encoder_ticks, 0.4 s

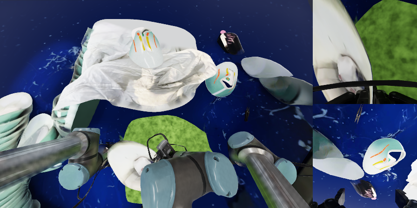R joints 45 -127 109 -94 -71 -42, 372 -532 436, 49 -1 -87, -1 100 -2, 87. L joints -1 -86 106 -85 -107 55, 49 95 190, -28 41 -87, 53 -69 -50, 7. Camera 250 104 663, 16 -1 -99, -1 -100 1
2565,604,3292,975,1242,1575,87,2034,1067,3254,1084,832,2679,7

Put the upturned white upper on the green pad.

2565,604,3292,975,1242,1575,87,2031,1073,3269,1062,835,2680,0
